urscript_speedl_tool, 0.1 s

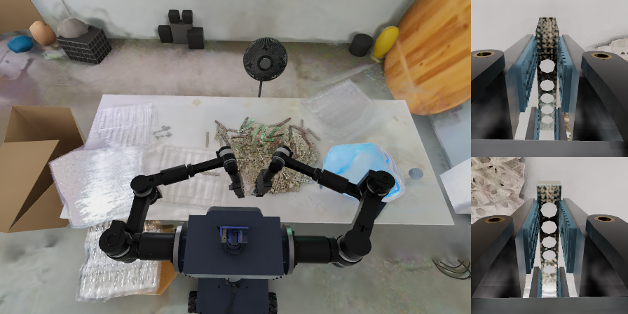R 129 1293 474, -17 98 -1, 7 1 -100, 15. L 54 1295 469, 18 98 1, -6 0 100, 15. Camera 1381, 1 88 47, 100 -1 0

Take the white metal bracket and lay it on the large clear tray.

speedl(in_tool([0.000, 0.000, 0.000, 0.00, 0.00, 0.00]), a=5) # right
rq_move(151) # right
speedl(in_tool([0.000, 0.000, 0.000, 0.00, 0.00, 0.00]), a=5) # left
rq_move(224) # left
